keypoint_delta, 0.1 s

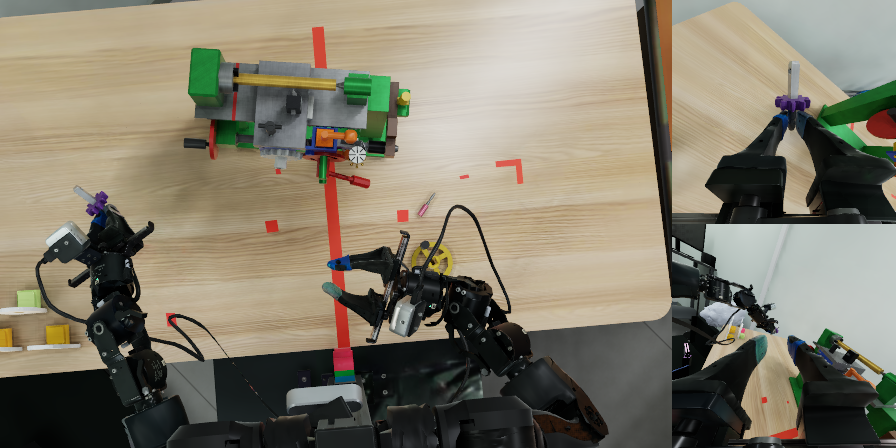R -10 1191 29, -96 -21 18, 26 -41 88, 24. L -339 1309 126, -22 54 81, 78 -40 48, 9. Camera 1470, 0 100 8, 100 0 0

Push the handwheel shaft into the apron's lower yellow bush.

R499500500498502495500498503 L501483509494485506505474519
